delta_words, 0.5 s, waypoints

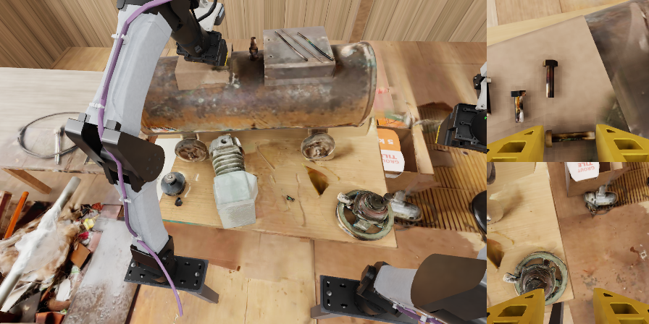R 375 397 294, 16 90 41, 94 -1 -34, 29. L -103 364 553, 19 81 55, 94 0 -33, 32. Camera 694, -6 83 55, 100 7 0

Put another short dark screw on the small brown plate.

R right 0 close 1 L up 1 tipnear 1 open 10
